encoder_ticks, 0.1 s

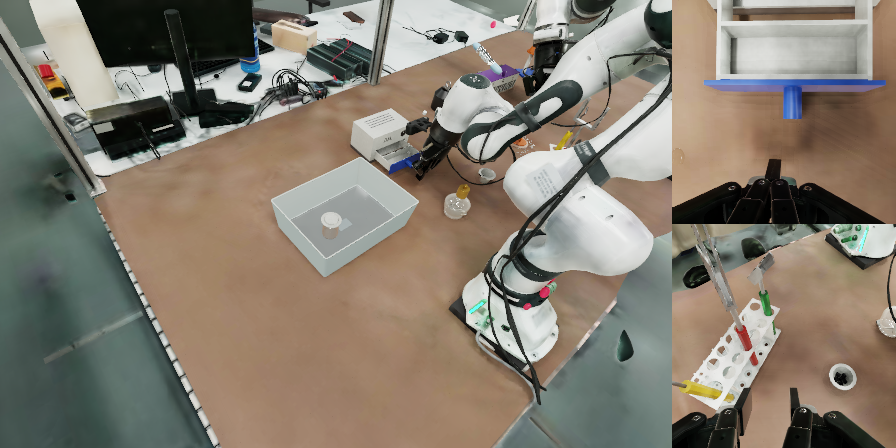R joints 39 17 8 -110 37 113 -120, 293 -19 229, -52 32 -79, 52 85 0, 37. L joints -103 36 62 -146 -73 155 26, 414 344 40, 18 0 -98, -5 -100 -1, 0. Camera -57 1133 788, 48 -45 -76, -62 -78 7
2493,2238,2134,791,2474,3336,680,37,882,2460,2759,383,1221,3809,2347,0

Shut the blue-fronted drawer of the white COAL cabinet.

2493,2238,2134,791,2474,3336,680,37,903,2469,2741,413,1212,3812,2353,0
